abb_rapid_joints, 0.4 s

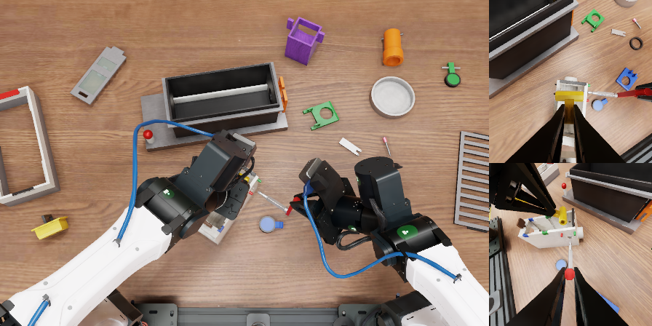R joints 21 59 25 -17 -33 -17, 211 -71 104, 30 69 -66, 81 -55 -21, 13. L joints -40 74 47 -33 -2 -12, 246 52 117, 40 -30 -87, -48 -88 8, 13. Camera 28 35 895, 31 -1 -95, 0 -100 1
T_ROB_R: MoveAbsJ [21.1,59.5,25.0,-16.7,-33.1,-17.4], vmax, fine, tool0;
T_ROB_R: g_MoveTo 12.7;
T_ROB_L: MoveAbsJ [-40.3,74.2,47.1,-33.1,-2.1,-11.7], vmax, fine, tool0;
T_ROB_L: g_MoveTo 13.1;

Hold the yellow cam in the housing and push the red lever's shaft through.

T_ROB_R: MoveAbsJ [21.2,59.2,25.0,-16.6,-33.1,-17.2], vmax, fine, tool0;
T_ROB_R: g_MoveTo 0.0;
T_ROB_L: MoveAbsJ [-41.3,71.7,43.3,-28.5,-3.5,-5.3], vmax, fine, tool0;
T_ROB_L: g_MoveTo 0.5;
